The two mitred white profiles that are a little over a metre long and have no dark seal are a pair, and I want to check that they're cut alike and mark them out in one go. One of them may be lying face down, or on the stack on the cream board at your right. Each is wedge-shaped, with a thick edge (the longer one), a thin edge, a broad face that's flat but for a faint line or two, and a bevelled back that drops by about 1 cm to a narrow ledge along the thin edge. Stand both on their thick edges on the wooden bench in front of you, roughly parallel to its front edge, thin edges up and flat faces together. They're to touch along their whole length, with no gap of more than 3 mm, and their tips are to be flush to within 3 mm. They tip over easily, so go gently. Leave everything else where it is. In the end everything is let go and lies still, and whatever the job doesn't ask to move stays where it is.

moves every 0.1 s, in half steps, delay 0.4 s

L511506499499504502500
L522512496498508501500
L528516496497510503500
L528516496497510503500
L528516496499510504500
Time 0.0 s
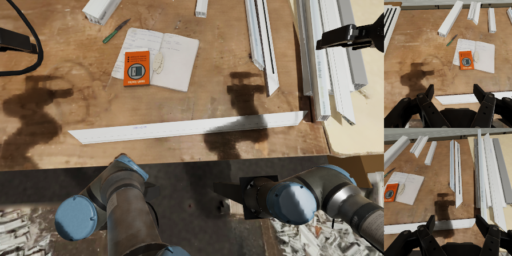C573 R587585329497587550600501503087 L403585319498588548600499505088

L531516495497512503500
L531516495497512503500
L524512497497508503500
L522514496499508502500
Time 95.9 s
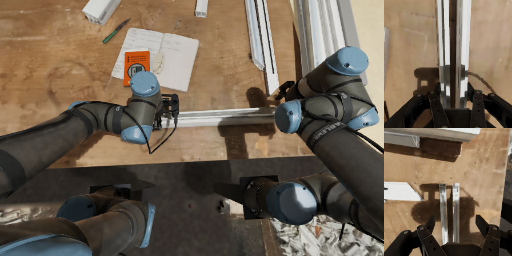C573 R593664318500600500506500400087 L468684312500600500508500400059

L500500500500500500489
L500500500500500500490
L500500500500500500491
L500500500500500500491
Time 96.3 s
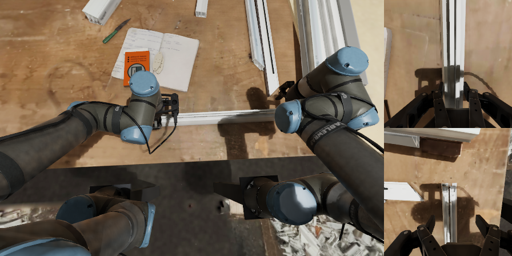C573 R593664318500600500506500400087 L469684312500600500508500400046

L500500500500500500491
hold
hold
hold
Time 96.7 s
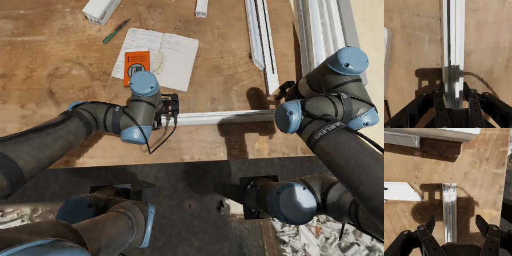C573 R593664318500600500506500400087 L468684312500600500507500400045

hold
L500500500500500500517
L500500500500500500517
L500500500500500500517
L500500500500500500510
hold
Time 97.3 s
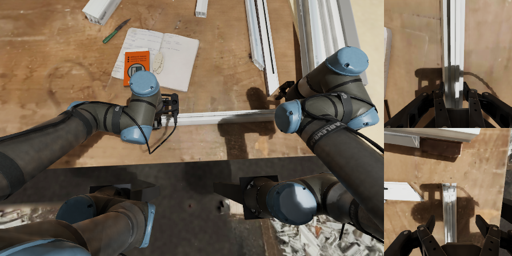C573 R593664318500600500506500400087 L468684312500600500507500400045

hold
hold
hold
hold
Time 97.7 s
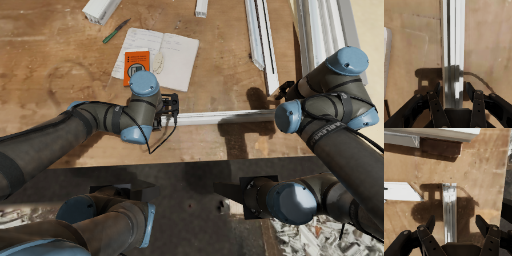C573 R593664318500600500506500400087 L468684312500600500507500400062

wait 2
L500470500500500500525
L500440500500500500525
L501398502500500500525
L499384502500500500514
L501372502
L499374502
L499418502
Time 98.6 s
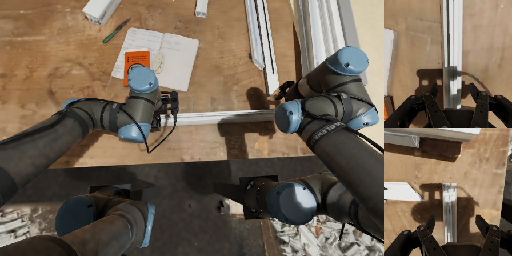C573 R593664318500600500506500400087 L468675312500600500507500400085

L499464502
hold
hold
hold
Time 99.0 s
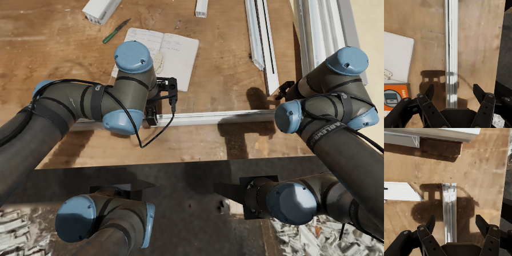C573 R593664318500600500506500400087 L469656312500600500507500400087

hold
hold
hold
hold
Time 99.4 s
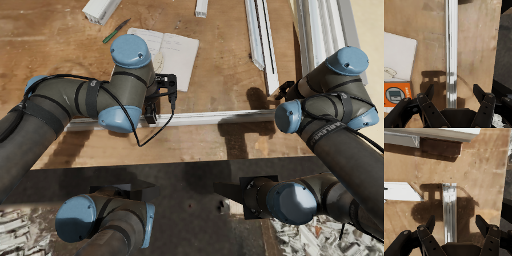C573 R593664318500600500506500400087 L469654312500600500507500400087

hold
hold
hold
hold
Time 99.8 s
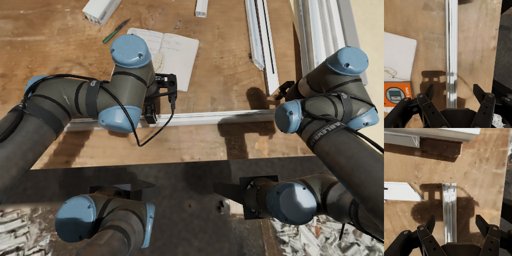C573 R593664318500600500506500400087 L469654312500600500507500400087

hold
hold
hold
hold
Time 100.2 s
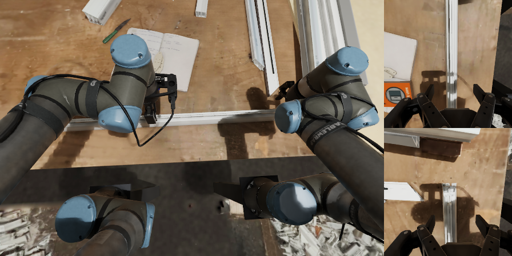C573 R593664318500600500506500400087 L469654312500600500507500400087

done
